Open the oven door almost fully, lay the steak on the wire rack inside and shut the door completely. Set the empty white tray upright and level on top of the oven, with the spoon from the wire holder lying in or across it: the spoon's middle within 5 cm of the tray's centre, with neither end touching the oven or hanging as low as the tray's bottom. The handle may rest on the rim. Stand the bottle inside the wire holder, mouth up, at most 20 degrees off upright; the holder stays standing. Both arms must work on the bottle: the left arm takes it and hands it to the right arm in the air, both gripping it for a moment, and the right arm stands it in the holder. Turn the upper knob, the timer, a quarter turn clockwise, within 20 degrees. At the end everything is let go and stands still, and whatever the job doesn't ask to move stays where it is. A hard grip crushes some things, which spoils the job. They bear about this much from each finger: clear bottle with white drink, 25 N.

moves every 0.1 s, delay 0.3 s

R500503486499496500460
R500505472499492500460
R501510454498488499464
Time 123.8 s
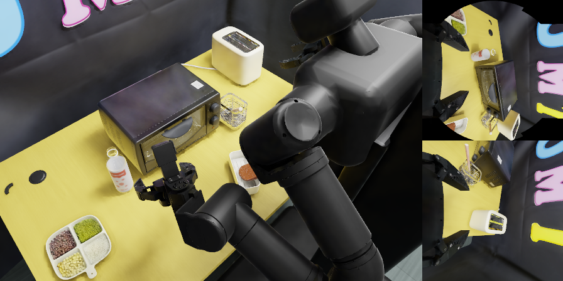C550 R565681507429555544553500585108e648671411 L465683377463557573589500545108e560649288

R501514441497485499480
R502516433497483499495e544454461
R502517431496482499500e547446468
R506519431496482497500
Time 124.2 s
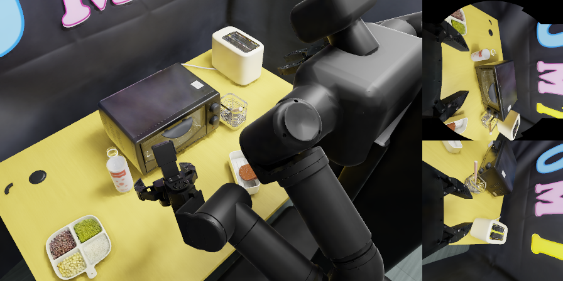C550 R564683491423555531538501592068e655664402 L465683377463557573589500545108e560649288

R503518430496482498500
R502517430496482499500e532447493
R502517430496482499500e532449505
R504519429495482498500
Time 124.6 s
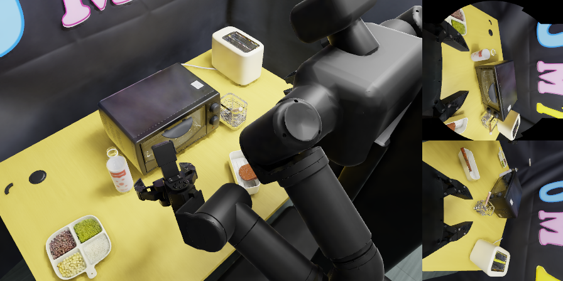C550 R563688464418556509513504599068e670646392 L465683377463557573589500545108e560649288

R502517429495482498500
R500516429496482498500
R497515430496482499500
R483515441498487495500
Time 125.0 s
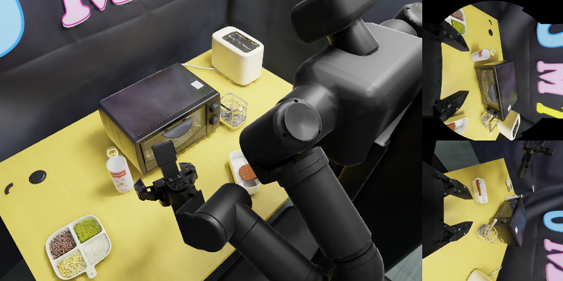C550 R563694437419557486488508599068e679631393 L465683377463557573589500545108e560649288

R470515452500491491500
R465503468501494494500
R470499481502496496500
R482498493
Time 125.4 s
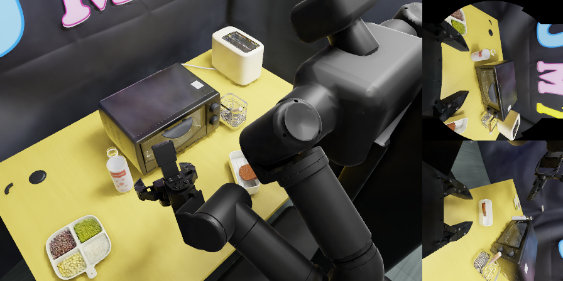C550 R559702414429564470471512595068e680632399 L465683377463557573589500545108e560649288

R490495496
R498499500
hold
hold
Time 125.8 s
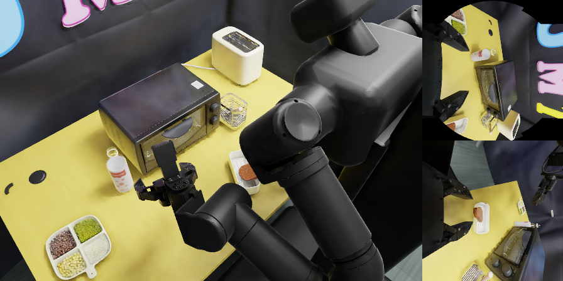C550 R552702409433567469468512594068e676645407 L465683377463557573589500545108e560649288

hold
R492508497
R484516494
R479520491
R478520491
R483515492
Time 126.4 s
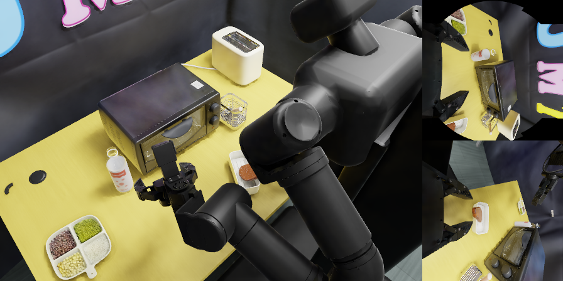C550 R548706408433567469468511594068e672649407 L465683377463557573589500545108e560649288

R487511494
R493506497e493506494
R497503499e497501494
hold
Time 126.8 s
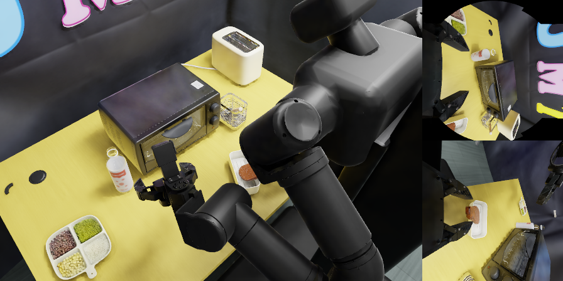C550 R542711405433567469468511594068e668655407 L465683377463557573589500545108e560649288

hold
hold
hold
hold
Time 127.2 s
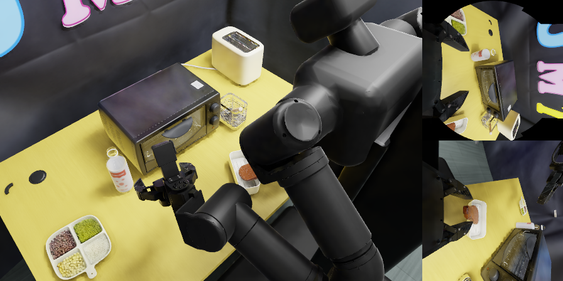C550 R541712405433567469468511594068e666657406 L465683377463557573589500545108e560649288

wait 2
R499500504500500500460 L500500500500500500460
R498501509500500500460 L500500500500500500460
R498501508500500500460 L500500500500500500460e494489488
R499501504500501500460 L500500500500500500460e492484484
R500501501500501500460 L500502497499500500468
R500501501500500500460 L500501499500500500478
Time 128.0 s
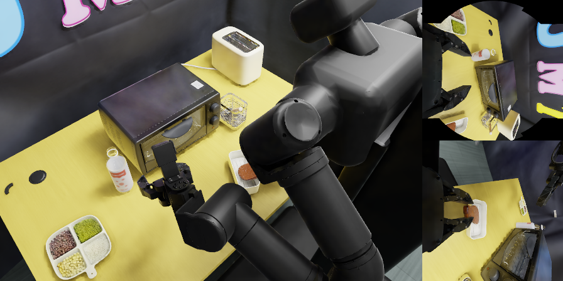C550 R541712406433567468468512594040e666657406 L465683378463556574589500545071e560648287

R503487503500500502490 L508503501499508500490
R507474504499501504490 L515506503498516501500
R514457513498501510490 L522511501497524501500e470466470
R522450522497501514490 L528514501497529501500e462466470
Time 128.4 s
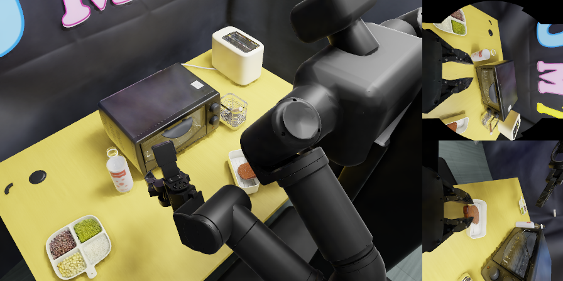C550 R541709407431566469468511594040e669653405 L467684377469557576593501537040e555642282

R532465542499502517490e527449477 L530517500495530501500
R537481554499503519490e515465480 L529516501496530501500
R541495562500504518490 L529513503497531501500
R537496560501504517490 L528513502497530501500
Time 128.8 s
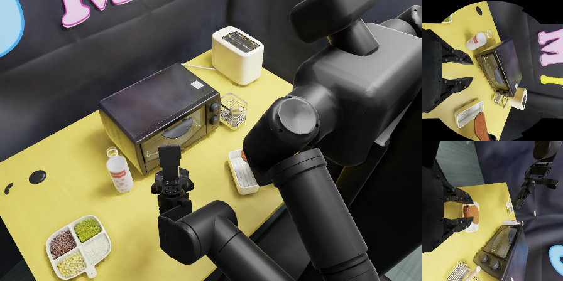C550 R548691417417544465465508593040e676643401 L478689378500561579600505497040e543634274

R525498544500503513490 L528512504497530501500
R515498530500502509490 L528512505497531500500
R506498514500500505490 L528511505497531501500
R502499506 L528511505498530501500
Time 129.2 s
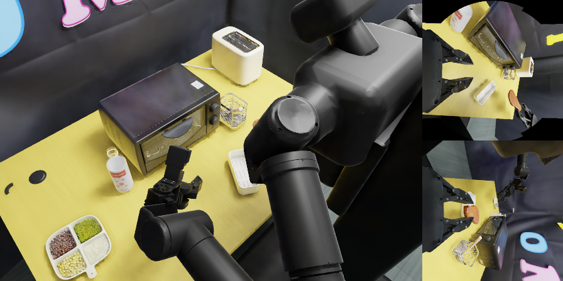C550 R561688436408525468468502595040e677639399 L490695378532566568588505453040e524631272

R499498501 L529510505498531500500
R499498501 L529511505498531500500
L533514507498531501500
L537517508497531500500
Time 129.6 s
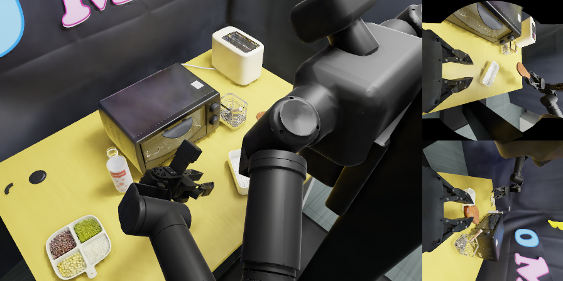C550 R562688438408522468468501595040e676641401 L500699379554570547564503423040e503628277

L533519507498520500500
L524519502497511500500e497530514
L538526505496511499500e546599489
L540525513498506497500e564621473
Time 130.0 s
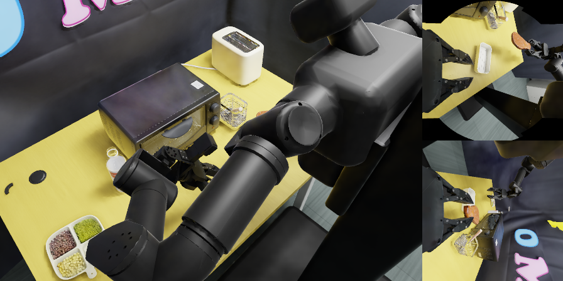C550 R562688439408522468468501595040e676641401 L512705383565572524531504405040e477619292

L543525518500504497500e571625472
L539520517501503496500e573621467
L535513515501501495500e575614462
L529508513501499495500e576606459
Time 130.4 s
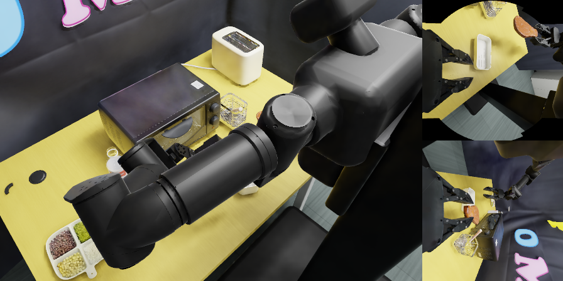C550 R562688439408522468468501595040e676641401 L516712383565575515522500403040e466614303

L523504510501498495500e575598458
L518502508501498495500e573589459
L514500506501497496500e570581461
L512499505501496496500e566572463
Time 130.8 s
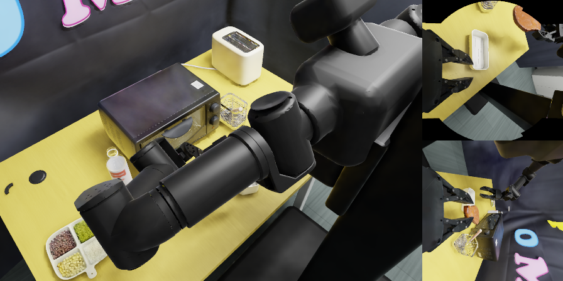C550 R562688439408522468468501595040e676641401 L521715384565575513520500402040e468621304

L509498504501495496500e561563466
L507498502501495496500e555553471
L508498503501496496500e546545477
L510497505502498496500e540541483
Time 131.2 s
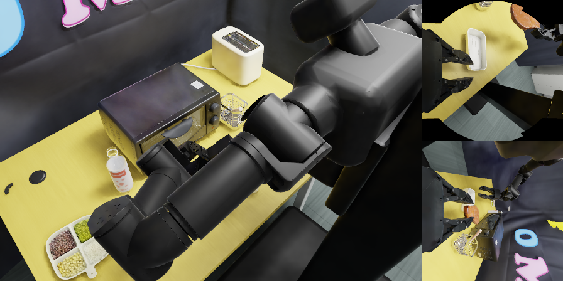C550 R562688439408522468468501595040e676641401 L522715385566575512519500402040e472629301

L510496506502498496500e538539485
L509496506502498496500e537538485
L508496506502498496500e537538485
L508496506502498497500e537538485
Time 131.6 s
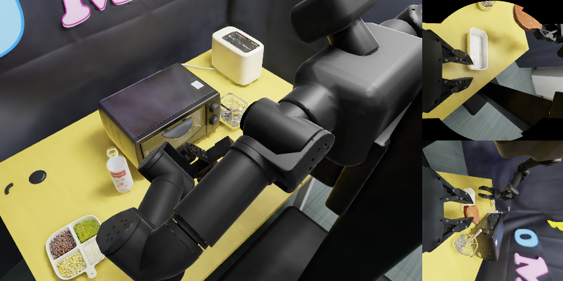C550 R562688439408522468468501595040e676641401 L522716384566574513520499402040e475632298

L505498504e537537485
L504498503e537537486
L503498502e536537486
L502499501e536536486
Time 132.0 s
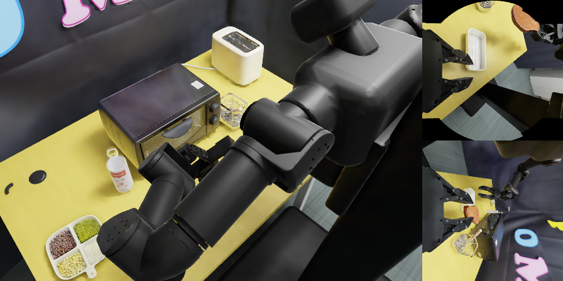C550 R562688439408522468468501595040e676641401 L524715386567573515522500402040e476632298

Le536536486
Le536536486
Le536536486
L508509502
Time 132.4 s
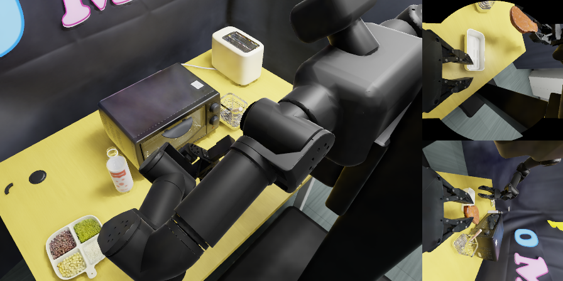C550 R562688439408522468468501595040e676641401 L524715386567572515522500402040e476633298

L517517505
L523521506500499499500
L522521506e500514511
L517518503e495507511
L510513502
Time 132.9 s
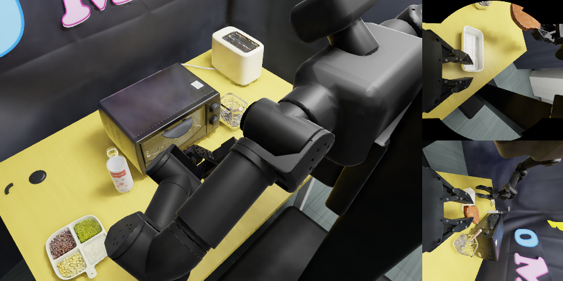C550 R562688439408522468468501595040e676641401 L531721388567572516523501403040e477638300

L504507502
L501503501
L498501501
hold
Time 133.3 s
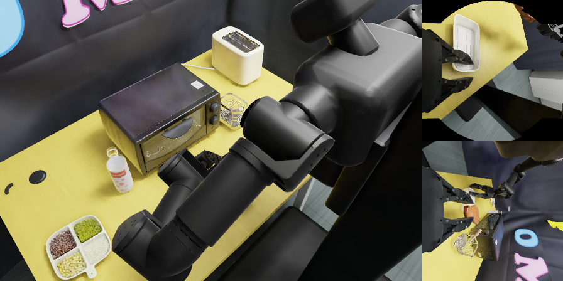C550 R562688439408522468468501595040e676641401 L535725389568572516523500403040e477641302

hold
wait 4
L500501500500500500460
L500501500500500500460
L500500500500500500470
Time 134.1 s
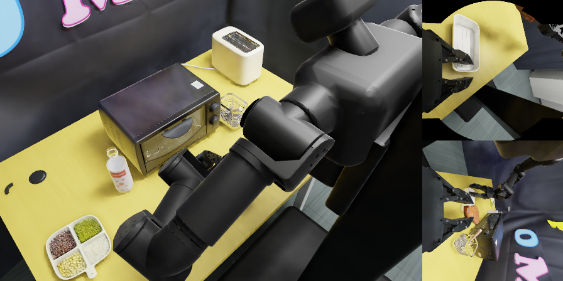C550 R562688439408522468468501595040e676641401 L535725389567572516523500403034e478641302

L500499500500500500490e491492505
Le491492505
hold
L500486500
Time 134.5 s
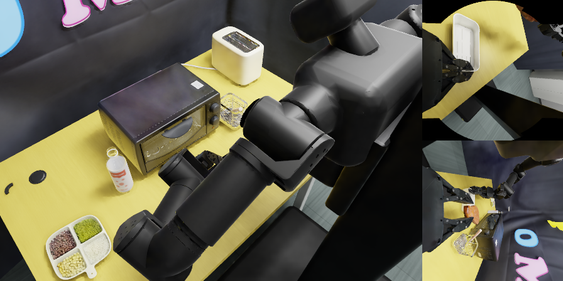C550 R562688439408522468468501595040e676641401 L535725389567572516523500403003e477640303

L500471501
L494454507500499500497
L487443513e483465500
L483437517502498501497e483463502
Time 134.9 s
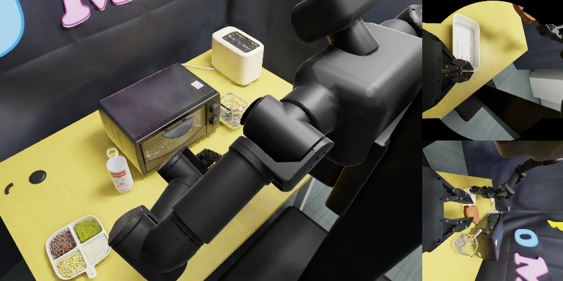C550 R562688439408522468468501595040e676641401 L535718389568572516523499403003e474635303

L481438517502498502497
L479439520501498501497
L477440523501497501497
L475446527502497502497
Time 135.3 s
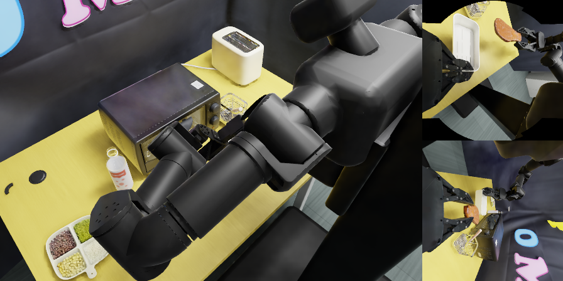C550 R562688439408522468468501595040e676641401 L530697394568571517525499403003e470626303

L475451529502497502497
L481464524502498501497
L485475518
L493488509e495494507
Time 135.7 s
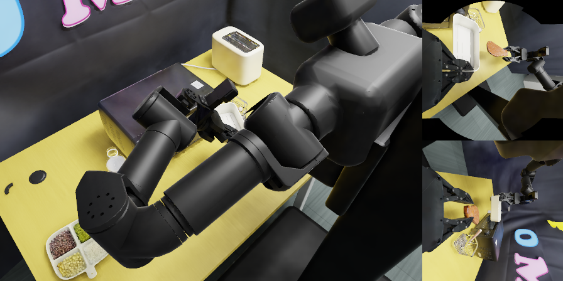C550 R562688439408522468468501595040e676641401 L521673404567572519528499404003e466621306

L497496505e497492503
L499501501
hold
hold
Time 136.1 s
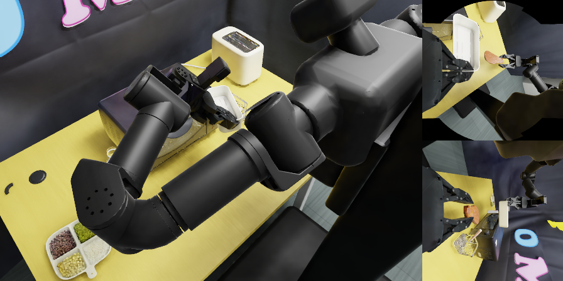C550 R562688439408522468468501595040e676641401 L518668407567572520528501404003e464621309

hold
hold
hold
hold
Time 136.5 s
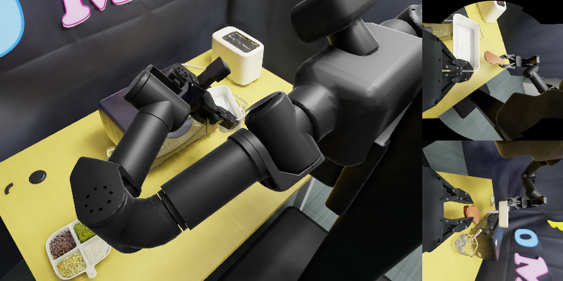C550 R562688439408522468468501595040e676641401 L518669407567572520529501404003e464621309

hold
L489500512500499500497
L479500524
L467500540500498500497
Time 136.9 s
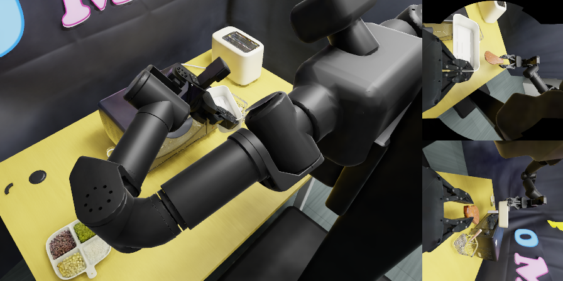C550 R562688439408522468468501595040e676641401 L517669408566572521529501404003e463622312

L460501549500497500497
L456501555501497500497
L455500555
L455500555500498500497e493501553
